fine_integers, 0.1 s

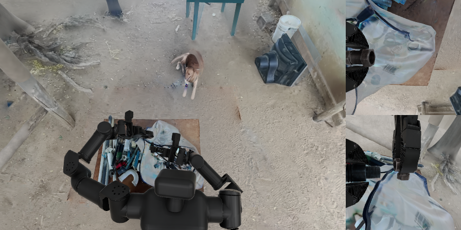R 382 159 204, 39 74 -55, 20 -65 -74, 30. L 458 181 226, 20 -59 -79, 6 -79 61, 30. Camera -86 -3 1465, 50 3 -87, 4 -100 -1
38175,15864,20433,-22026,-213,-5604,3029,45795,18077,22568,24838,1627,2212,2968

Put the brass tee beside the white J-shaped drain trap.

38161,15875,20427,-22026,-206,-5603,0,45995,18048,22687,24794,1598,2205,0
